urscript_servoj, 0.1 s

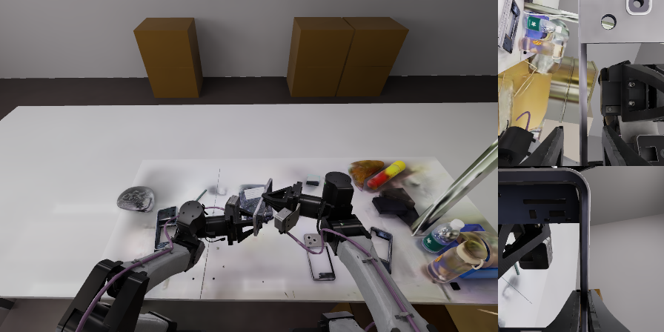R joints 4 64 49 0 -65 -93, 286 -56 327, 34 93 -12, 23 4 97, 5. L joints -22 81 31 54 64 -106, 251 -32 256, 7 -100 2, 23 4 97, 26. Camera -88 -1 843, 69 -1 -72, -2 -100 0
servoj([0.0704, 1.1245, 0.8493, -0.0022, -1.1318, -1.6186]) # right
rq_move(242) # right
servoj([-0.3757, 1.4193, 0.5406, 0.9353, 1.1212, -1.8568]) # left
rq_move(180) # left

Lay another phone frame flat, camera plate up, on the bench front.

rq_move(255) # right
servoj([-0.3736, 1.4170, 0.5323, 0.9410, 1.1236, -1.8555]) # left
rq_move(214) # left
